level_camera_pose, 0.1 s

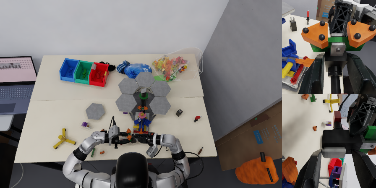R -5 933 235, -94 32 13, -30 -94 15, 39. L -43 919 235, 97 22 7, 12 -21 -97, 26. Camera 1102, 1 88 47, 100 -1 0
R499733309406532513470406515039 L489730309597522507512479403026

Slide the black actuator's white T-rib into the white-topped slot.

R501732308406533513469406515039 L489730309597522507512479403000
